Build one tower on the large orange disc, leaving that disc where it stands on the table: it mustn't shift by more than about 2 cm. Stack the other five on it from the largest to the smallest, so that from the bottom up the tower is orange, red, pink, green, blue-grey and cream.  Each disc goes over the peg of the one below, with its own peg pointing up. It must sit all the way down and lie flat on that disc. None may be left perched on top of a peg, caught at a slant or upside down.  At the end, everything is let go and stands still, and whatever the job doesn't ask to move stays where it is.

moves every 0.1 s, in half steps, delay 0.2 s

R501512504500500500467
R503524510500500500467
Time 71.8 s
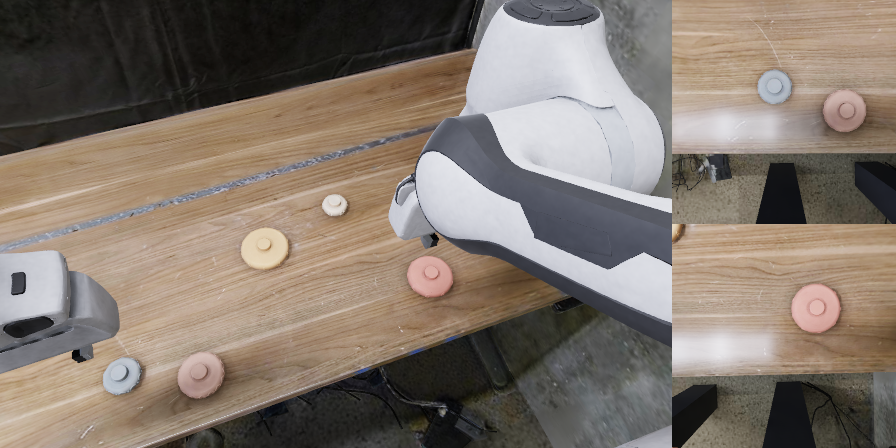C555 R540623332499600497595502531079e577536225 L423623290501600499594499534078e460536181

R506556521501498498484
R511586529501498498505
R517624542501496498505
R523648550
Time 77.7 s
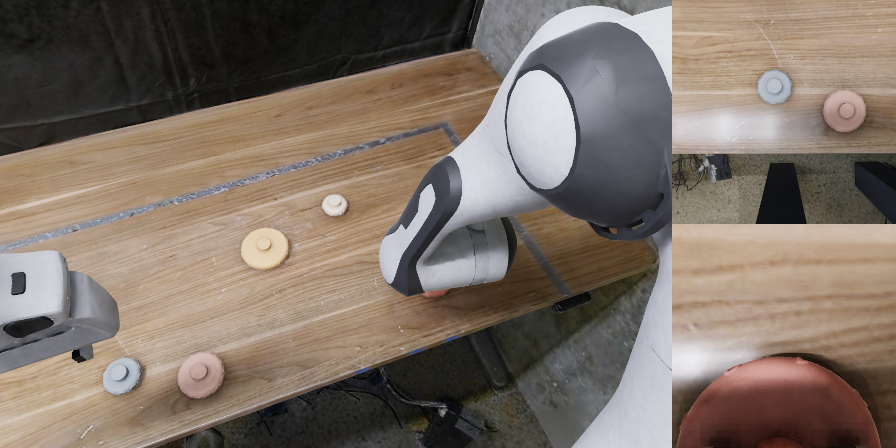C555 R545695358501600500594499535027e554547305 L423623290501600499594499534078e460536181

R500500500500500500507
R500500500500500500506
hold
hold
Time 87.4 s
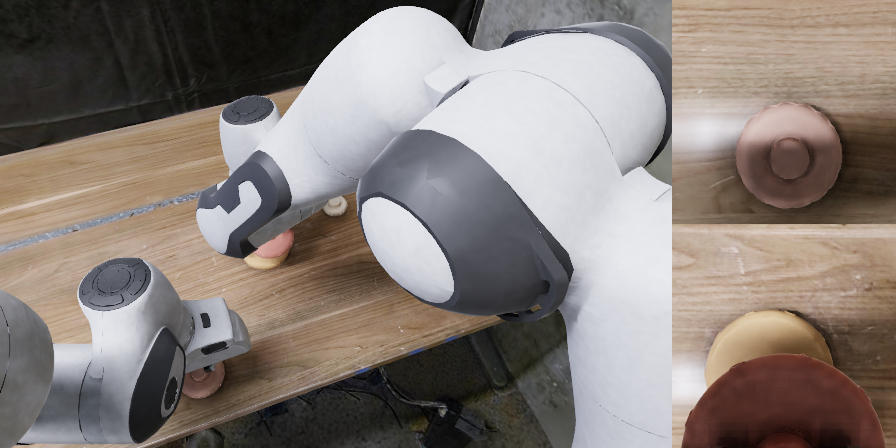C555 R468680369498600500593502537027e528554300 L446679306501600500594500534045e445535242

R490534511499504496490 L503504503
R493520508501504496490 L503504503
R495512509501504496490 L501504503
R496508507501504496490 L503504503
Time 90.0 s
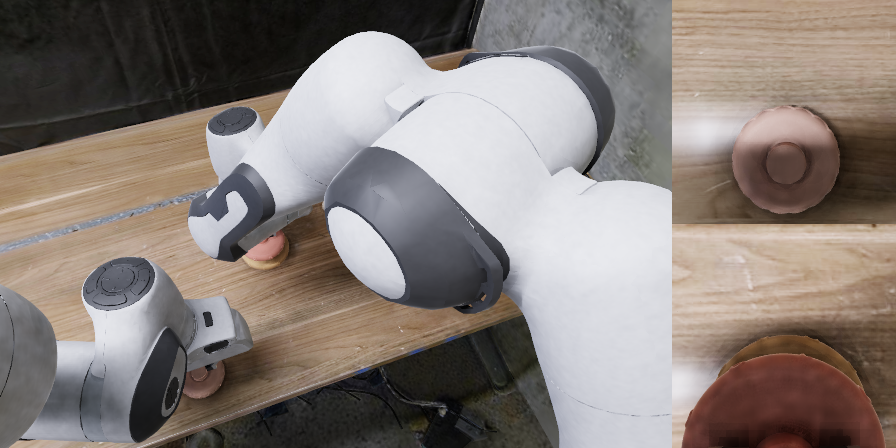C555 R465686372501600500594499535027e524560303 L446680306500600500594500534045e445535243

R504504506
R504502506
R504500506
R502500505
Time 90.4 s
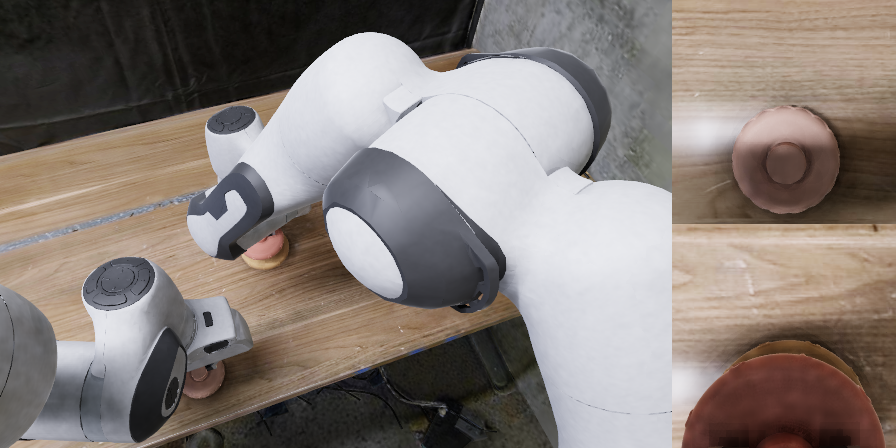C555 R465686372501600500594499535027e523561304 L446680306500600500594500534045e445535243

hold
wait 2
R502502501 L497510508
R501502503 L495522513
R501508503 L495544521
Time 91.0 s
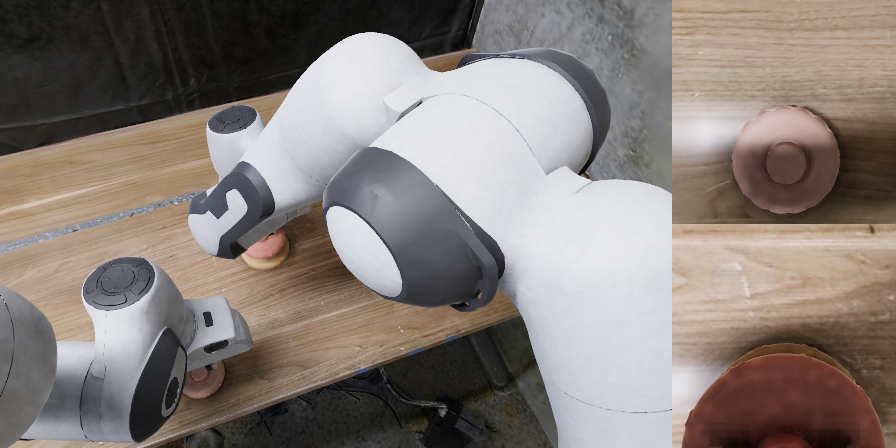C555 R465686373501600500594499535027e523561304 L446680306500600500594500534045e445536244

R501512503 L493564527
R499516502 L495574526
R499516502 L496578524
R499516502 L499564516
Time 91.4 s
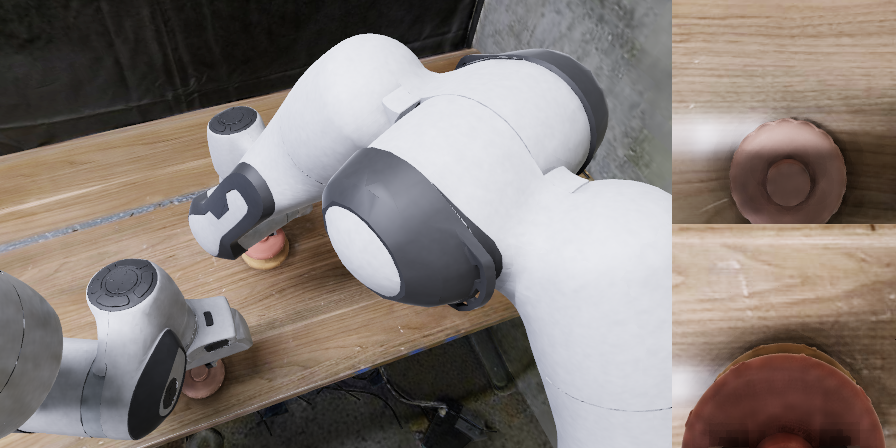C555 R465687373501600499594499535027e523562304 L445685309500600501594500534045e444539250

R499514502 L500548513
R499512504 L501532509
R497512503 L501522509
R497512503 L500518506
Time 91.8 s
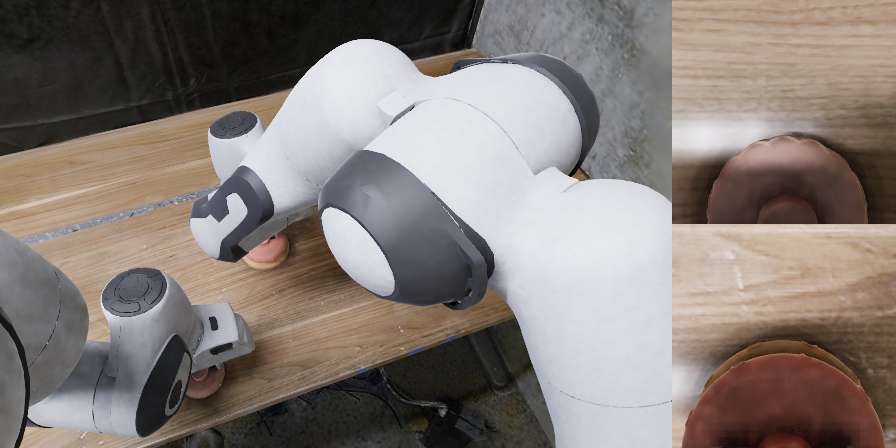C555 R466690373502600499594499535027e523563305 L445693310500600500594500534045e443544259

R497512503 L501518504
R497512503 L499520504
R497512503 L499520504
R497512503 L499516504
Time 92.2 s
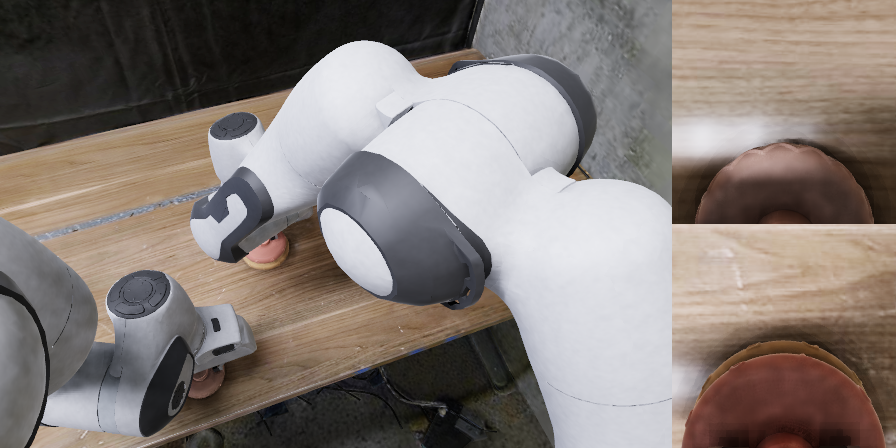C555 R466690373502600499594499535027e522563305 L445695311500600500594500534045e443546261

R497512503 L499512504
R497512503 L499512504
R497512503 L499512504
R497512503 L499512504
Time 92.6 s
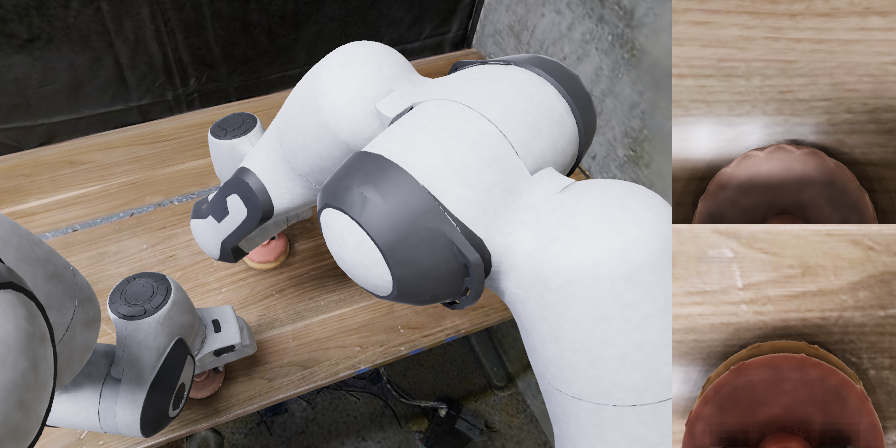C555 R466690373502600499594499535027e522563305 L445696311500600500594500535045e443546262

R497512503 L499512504
R497512503 L499512504
R497512503 L499512504
R497504503 L499500502
R499500502 L501488498
R499500502 L501490498
R499500502 L501492498
R499500502503500503525 L501492498498500499475
R499500502503500503525 L501492498498500499475
R499500502503500503525 L501492496498500499487
R500498500502500501505 L501494496498500499494
L501494496498500499494
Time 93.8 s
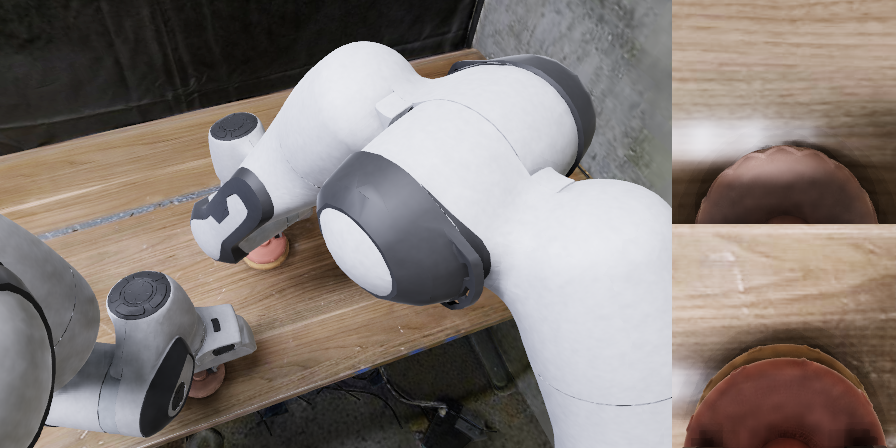C555 R465690373501600500594499535052e522563305 L445695311500600500594500535027e443546261

R503496499 L501494496498500499494
R503496499 L501494496498500499504
R503482499 L501494496
R504466499 L501494496
R534446505 L501482496498500499490
R564428511 L501468496
R616432518 L504438512
R659444518 L506414525
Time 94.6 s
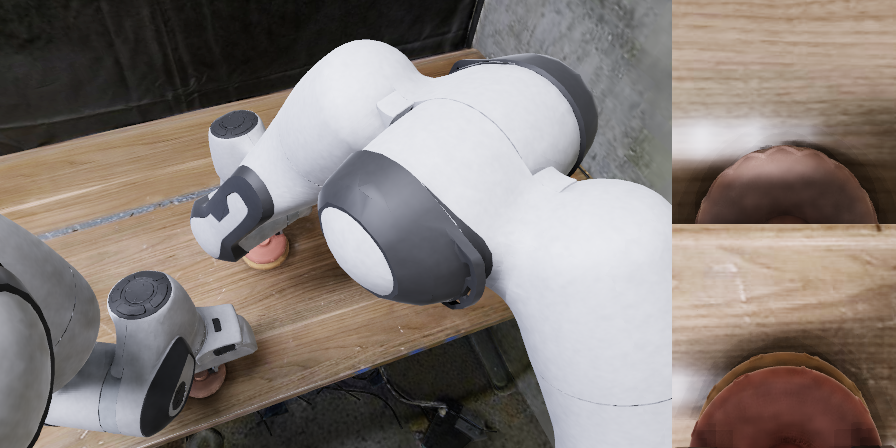C555 R466687375500600501594500534051e525561305 L445695311500600500594500534027e443545260

R686462517 L520408566
R694474513 L532412604
R690480512 L545436636
R683484509 L553462655
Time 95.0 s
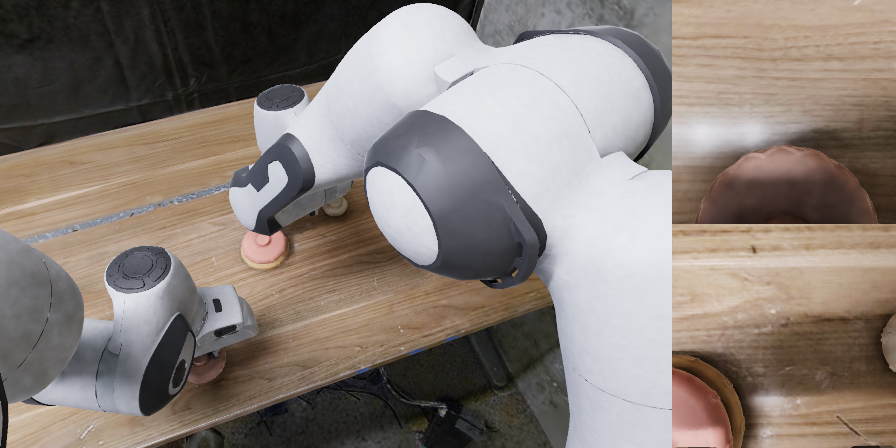C555 R489683383502600501594498534051e533556306 L447683318499600500594501535027e444541255

R678484510 L558482664
R674484511 L563500669495498496490
R673482513 L565512674495498496490
R671482514 L565516676495496496490
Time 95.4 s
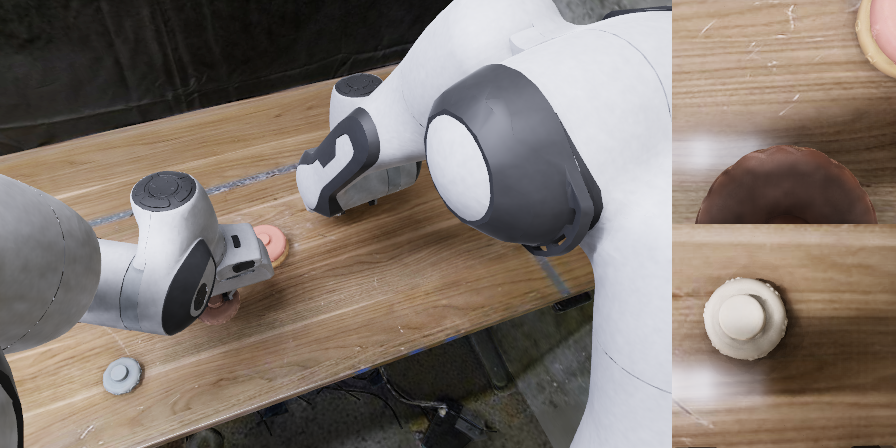C555 R517683388503600500594498534051e544553308 L454674340498600502594501533027e446543257

R671484514 L560526664495496496490
R668484515 L553534653495496496490
R666486516 L540548617495498496490
R665486518 L527558587495498496490
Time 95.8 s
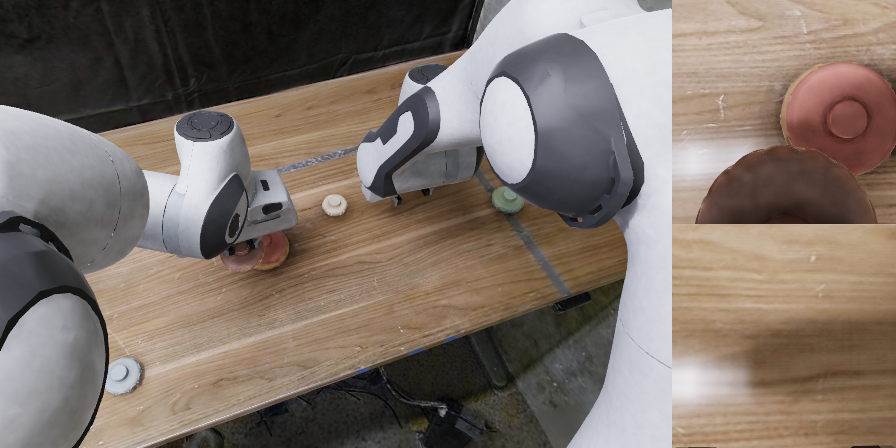C555 R544683394503600500594497534051e554552310 L462674362499600501594501533027e448552268

R663488524 L515558554
R661490530 L510552533
R648510531 L506536521
R636528529 L506522515
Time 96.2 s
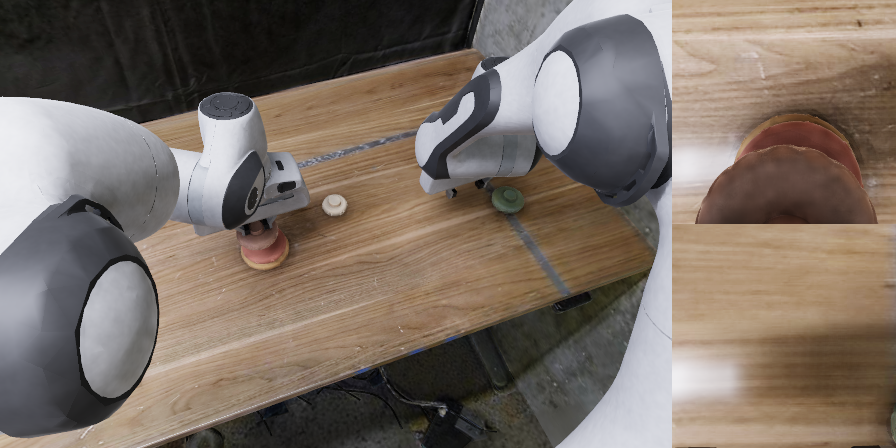C555 R571682398503600501594497534051e564553312 L465680371500600500594500534027e448560276

R596548522496500505500 L504512512
R562560517496498505500 L506508508
R525554513496498505500 L504510508
R502542511 L504510506
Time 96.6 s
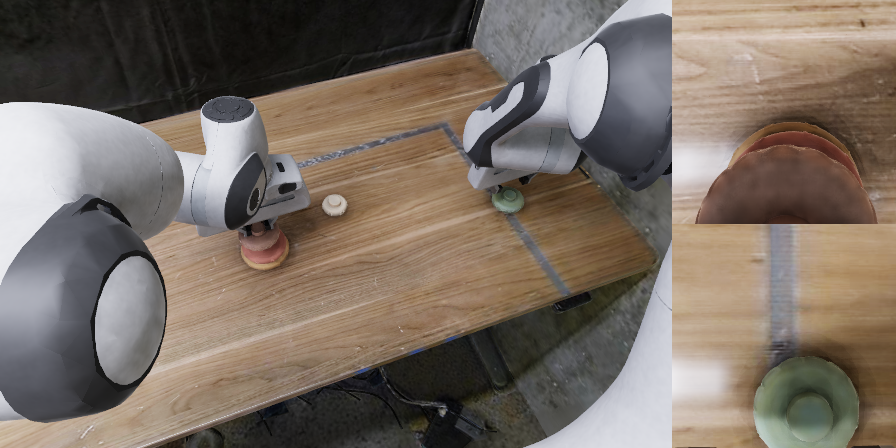C555 R591686401502600501594497534051e571556316 L465681373500600500594500534027e448562278

R492528510 L503512503
R492520510 L503510503
R494516506 L503510503
R494514504 L503510503
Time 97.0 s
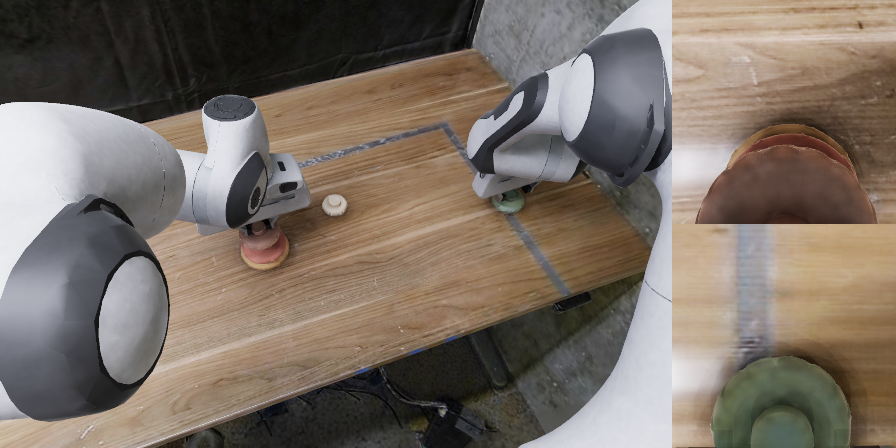C555 R592693401502600499594498534051e573561320 L465681373500600500594500534027e449562278

R495510502 L503510503
R495504502 L503510503
R495500502 L503508503
R495498502 L503506503
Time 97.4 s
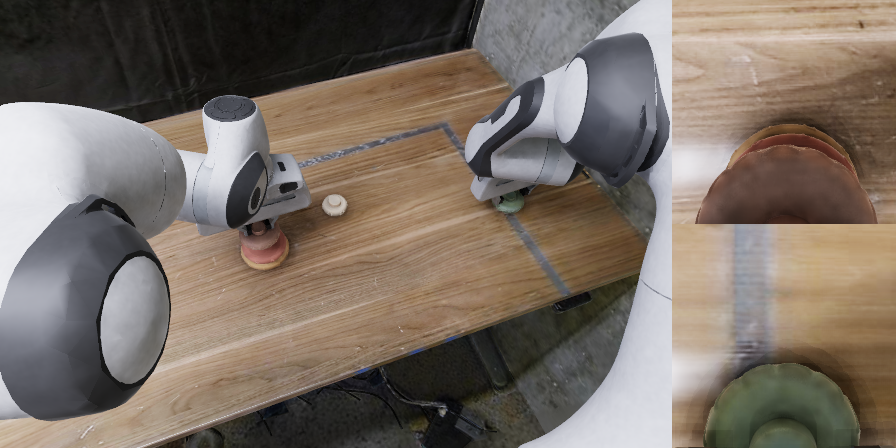C555 R592695402502600499594498534051e573563321 L465682373500600500594500534027e449563278

R497496503
hold
hold
hold
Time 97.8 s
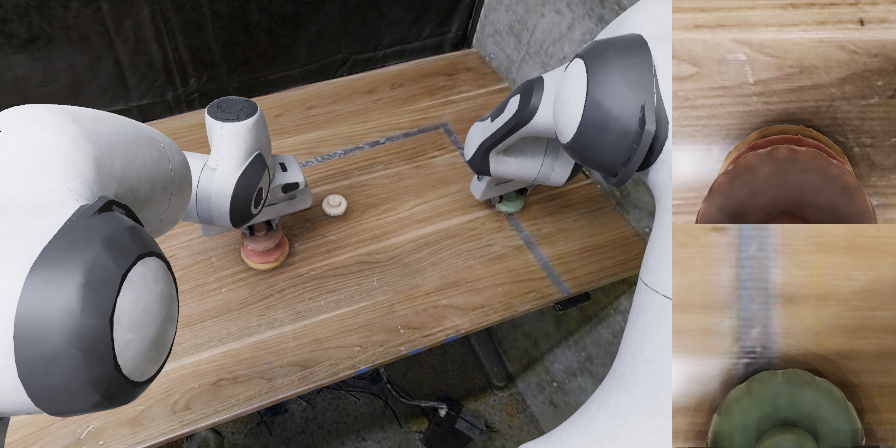C555 R591695402501600500594499535051e573563321 L466683373500600499594500535027e450563279

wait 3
L500500494
L503500492
L503506492
L503510492
L503514492
L501518492
L500518494
L499516496
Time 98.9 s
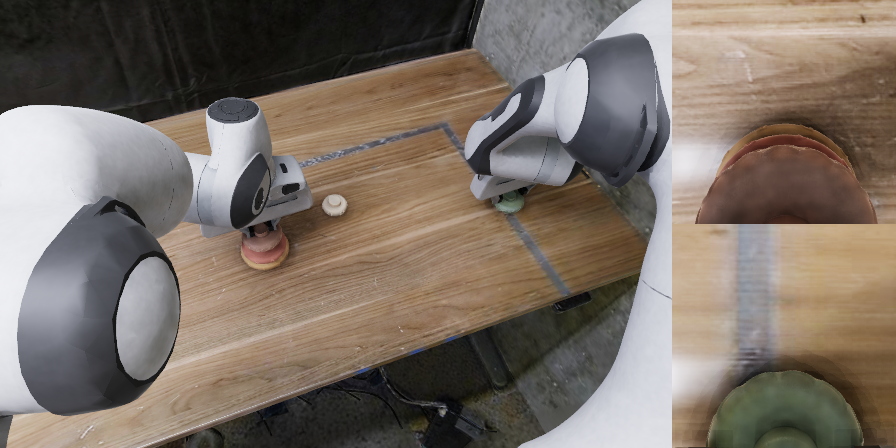C555 R591695402500600500594500535051e573563321 L466684373500600499594500535027e450564279

L501514498
L502514501
L502514501
L501514503
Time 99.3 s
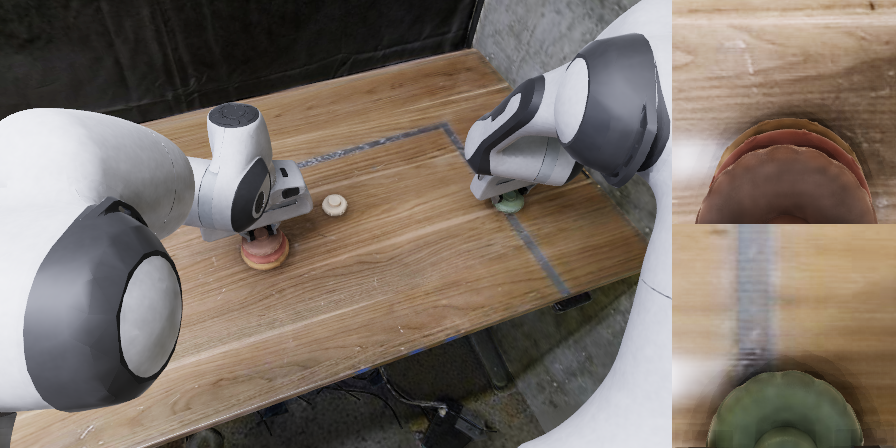C555 R591695402500600500594500535051e573563321 L466686372500600497594501535027e450565280

L501514503
L501514503
L499512502
L499510502
L499510502
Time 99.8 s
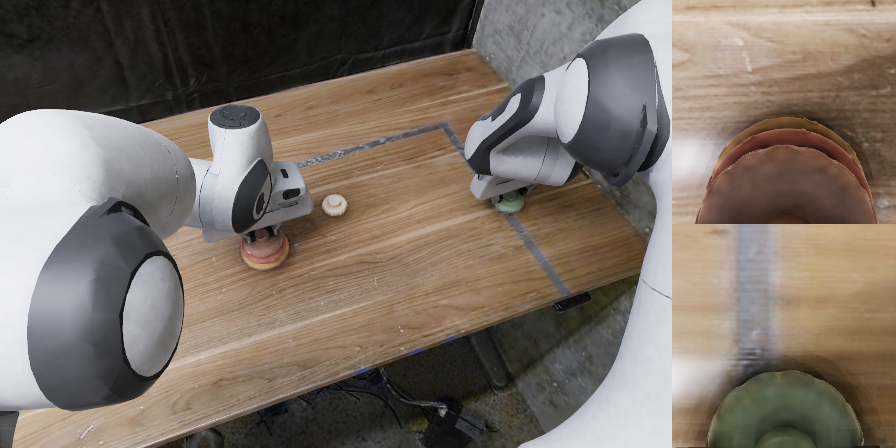C555 R591695402500600500594500535051e573563321 L466686372500600497594501535027e450565280

L499508502
L499508502
L499508502
L499508502
L499508502
L499508502
L500508500
L500508500
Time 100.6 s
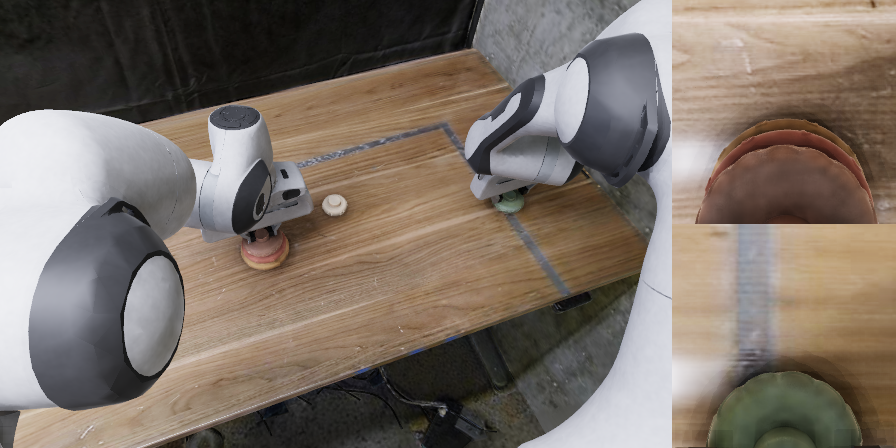C555 R591695402500600500594499535051e573563321 L466686372500600498594501535027e450565280

L500504500
L500500500
R499500497500500500469 L500500500504500499523
R500500500500500500469 L500500500504500499523
R500500500500500500484 L500500500503500499519
R500500500500500500495 L499498496
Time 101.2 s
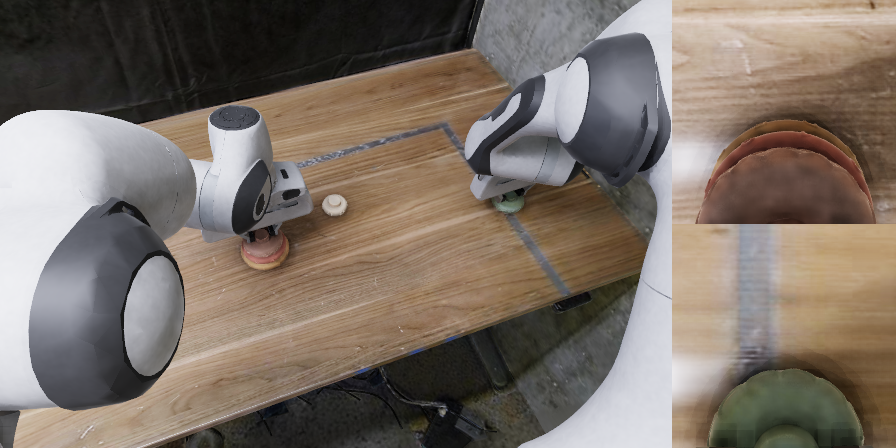C555 R591695402500600500594500535026e573563321 L466687373500600499594500535050e450565280

R500500500500500500495 L499498496
R500500500500500500495 L501496496
R499500502500500500505 L501496496
L501496496
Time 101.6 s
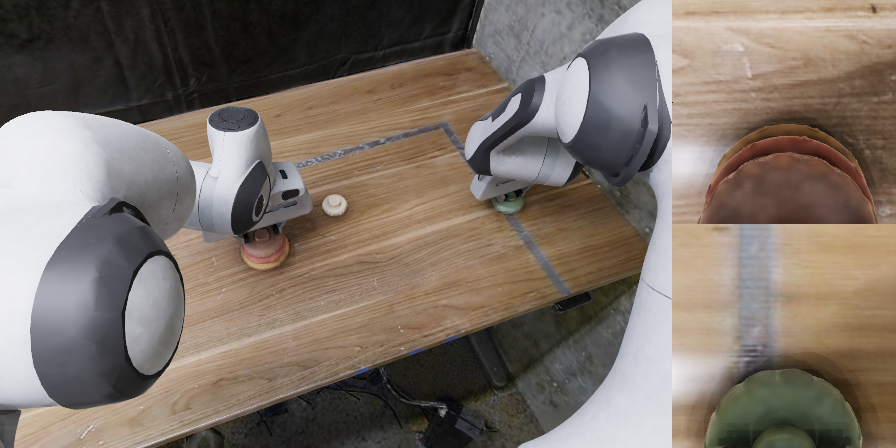C555 R591695402500600500594500535026e573562321 L466687373500600499594500535048e450565280

R499484502500500500490 L502482494
R499468502 L500468494
R479438495 L483448475
R460412488 L467428455
R411412476 L434432414
R369420464 L406444379
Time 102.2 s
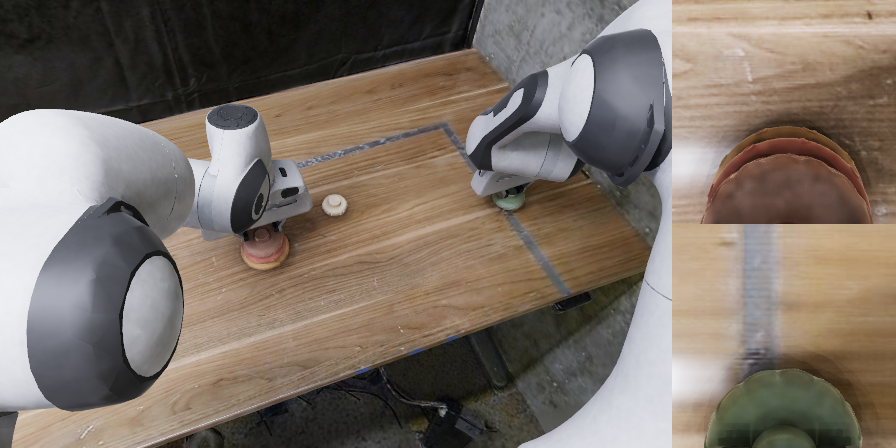C555 R590689402500600500594500535026e571559318 L465684373500600500594500535048e449563278

R334444454 L387464354
R319464447 L382478339
R320478445498504495490 L383488335
R328484448500504494490 L389490335
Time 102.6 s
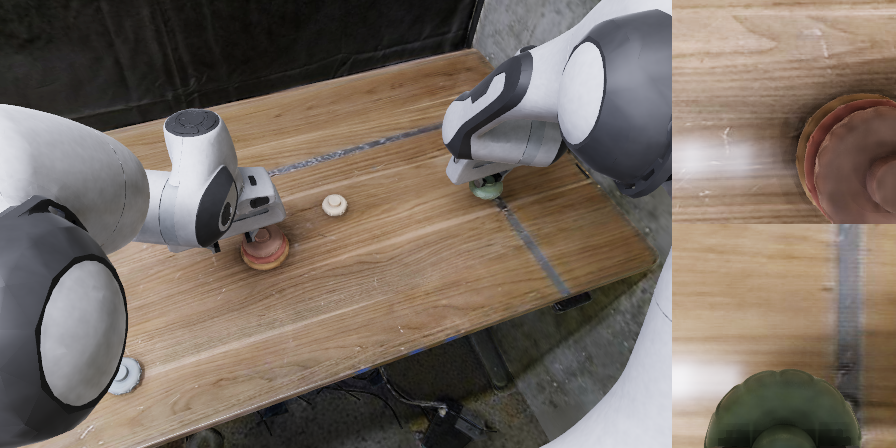C555 R568679398498600500593502536026e565551311 L450680359500600499594500535048e444554270

R335484452502504494490 L393492337
R338482455502504494490 L396492340
R336482459504504495490 L397494344
R336482461504506495490 L396498346
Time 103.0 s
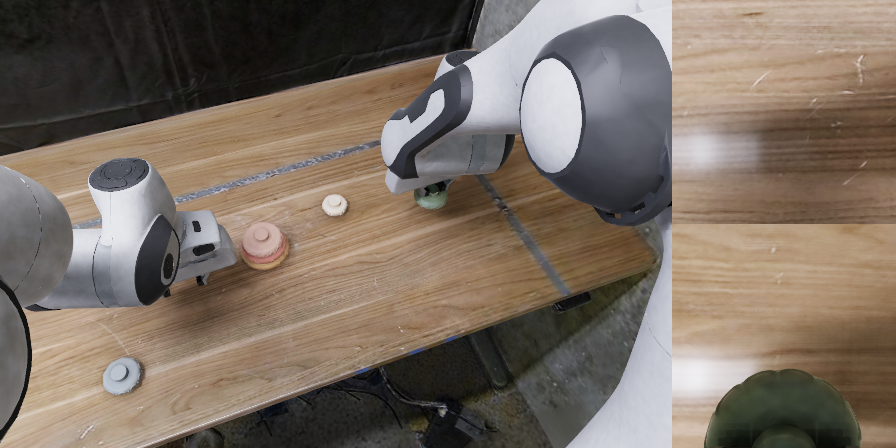C555 R540677390498600498593502537026e555548306 L432682338501600498594500535048e438546261

R334484460504506495490 L410512362
R333484462502504494490 L422526376
R333484464502504494490 L450538411
R331484470502504494490 L472544440
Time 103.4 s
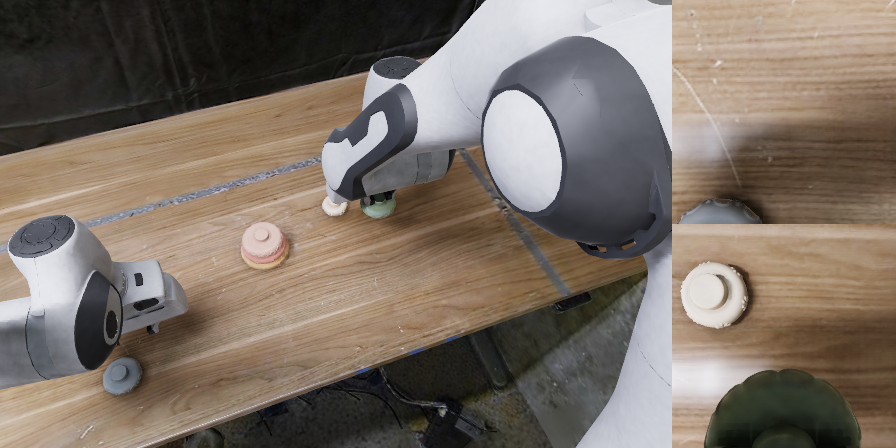C555 R514674383498600499593502536026e547546302 L415685318501600499593500536048e433543255

R329484474502506494490 L492538468
R328488477502506494490 L503532486
R337502482502506494490 L504526493
R344514487502504494490 L503522497
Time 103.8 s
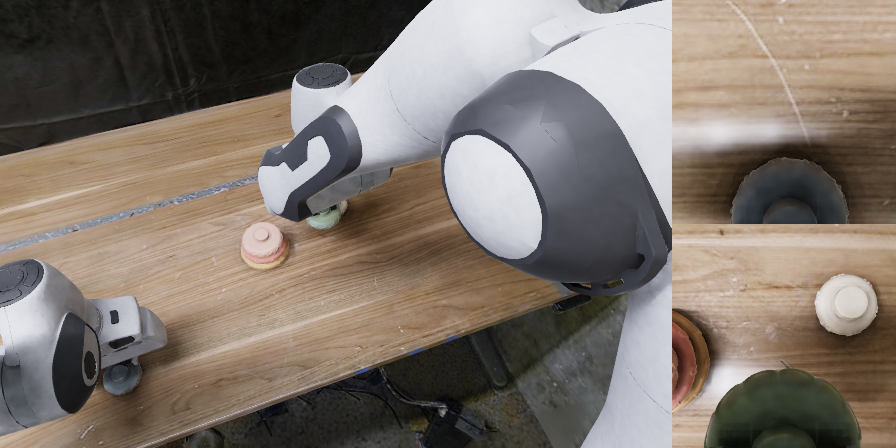C555 R488670375498600499593502536026e539547298 L411691311501600499593500536048e430544255

R380536499502504494490 L503520499
R411550508502504494490 L502522501
R450554517502506494490 L502516501
R473552523502506494490 L501512503
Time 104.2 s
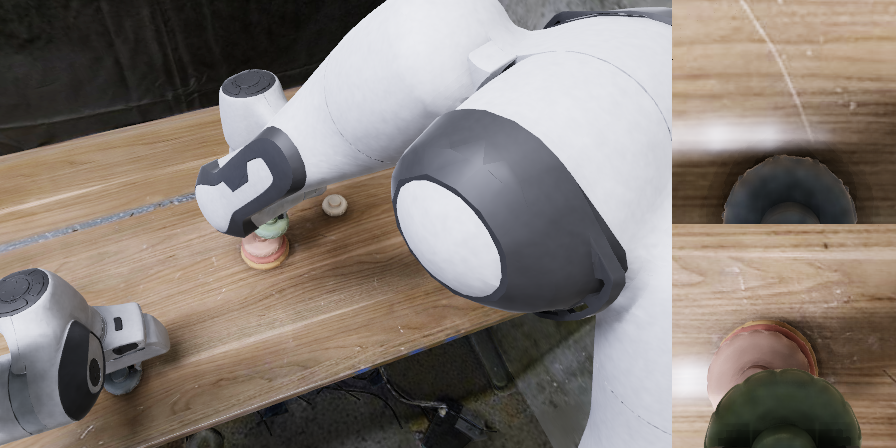C555 R469671370498600499593502537026e532550298 L411694310501600499593499536048e429546258

R485538525502506494490 L501506503
R488524523504504495490 L502502505
R488516523505504498490 L503502503
R488510521505504498490 L503502503
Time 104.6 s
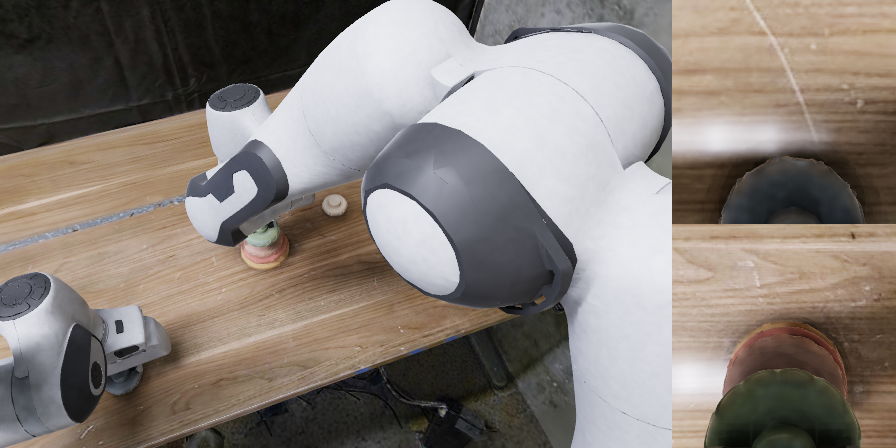C555 R467676370499600498593502536026e529553300 L411695310501600499593499536048e428547259

R491510520505504498490 L503502503
R491512520505504498490 L503502503
R492512518505504498490 L503502503
R492512518505504498490
R492512518505504498490
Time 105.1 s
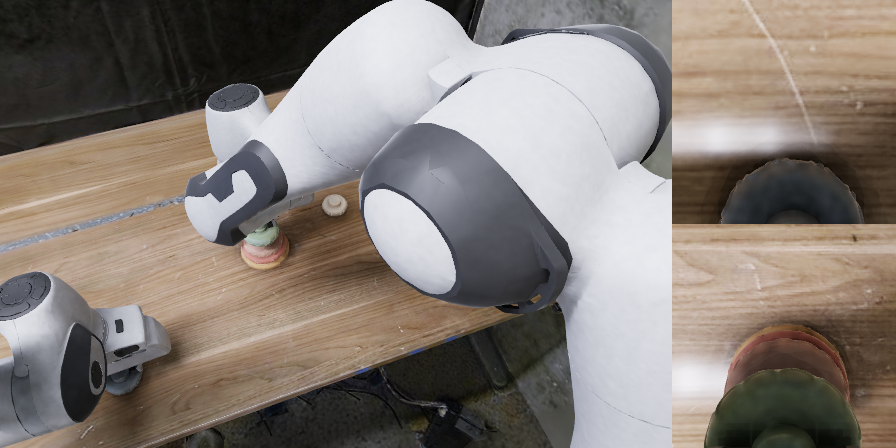C555 R466676370499600498593502536026e529554300 L411695310501600499593499536048e428547259

R492512518505504498490
R492512518505504498490
R492512516503504497490
R493512515
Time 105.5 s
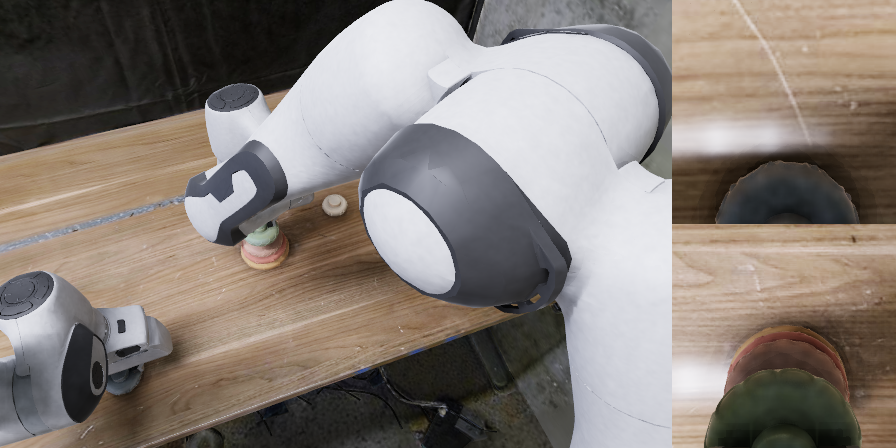C555 R466676371499600499594501535026e529554301 L412695310501600499594499534048e428547259

R495508509
R498504506
R499502504
hold
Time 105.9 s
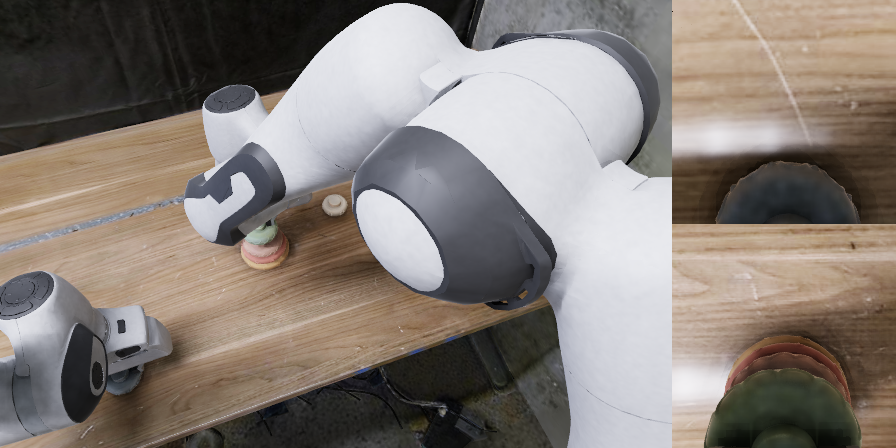C555 R465677372500600499594500534026e528555302 L412695310501600499594500534048e428547259

hold
R502502501
R503504499
R503508499
